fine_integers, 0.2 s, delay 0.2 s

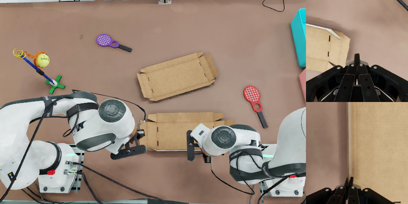R 37 -171 49, 0 0 -100, 100 0 0, 4. L 62 152 175, -8 -1 -100, -23 97 1, 0. Camera -65 22 1036, 33 4 -94, 1 -100 -4
3736,-17077,4919,-22238,-22130,22,393,6167,15173,17480,3619,-30365,-55,0

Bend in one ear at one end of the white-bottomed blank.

3736,-17082,4918,-22238,-22130,22,5,3087,12708,16009,1297,-30238,57,0
